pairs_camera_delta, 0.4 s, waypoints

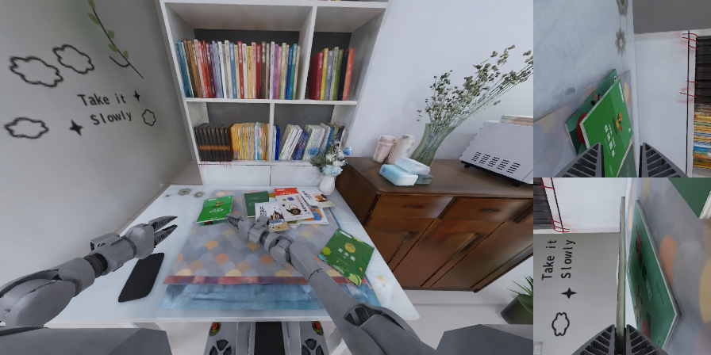R -196 201 764, -79 -20 58, 7 91 41, 6. L -375 180 598, 15 -12 98, 9 -99 -14, 30. Base. Camera 610, 2 -87 -49

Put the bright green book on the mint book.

R: position x=-7 y=+8 z=+13 rotation rx=-3.6 ry=+2.5 rz=-4.8 grip=+13 | L: position x=+0 y=+0 z=+0 grip=-1 | base forward=+0 left=+0 turn_left=+0.0
